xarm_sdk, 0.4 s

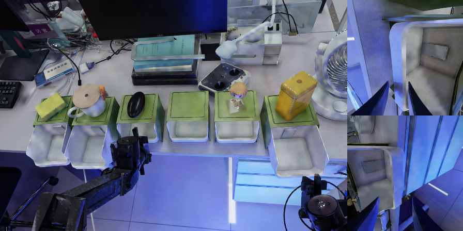R 238 -217 83, 78 5 -62, -62 -5 -78, 45. L 390 278 53, 77 2 -64, 64 1 77, 29. Camera 13 7 852, 51 19 -84, 8 -98 -17
right.set_servo_cartesian([238.4, -217.5, 82.8, -128.6, -0.6, -86.0])
right.set_gripper_position(440)
left.set_servo_cartesian([389.8, 277.9, 53.1, 129.5, -0.2, 91.5])
left.set_gripper_position(284)

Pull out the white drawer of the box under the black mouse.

right.set_servo_cartesian([238.3, -217.7, 82.5, -128.6, -0.7, -86.0])
right.set_gripper_position(446)
left.set_servo_cartesian([392.0, 275.9, 55.2, 129.3, 0.3, 91.0])
left.set_gripper_position(180)
